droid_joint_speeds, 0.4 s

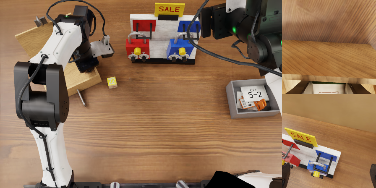R joints 10 85 93 -45 -5 -4, 419 -163 358, 77 22 -60, 27 -96 0, 90. L joints -6 128 98 -61 -3 56, 419 212 49, 0 5 -100, -88 -47 -2, 29. Camera 12 24 910, 33 0 -94, -2 -100 -1

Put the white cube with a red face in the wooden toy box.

[0.00, 0.00, 0.00, 0.00, 0.00, 0.00, 0.00, 0.00, 0.03, -0.04, 0.07, 0.00, 0.00, 0.80]
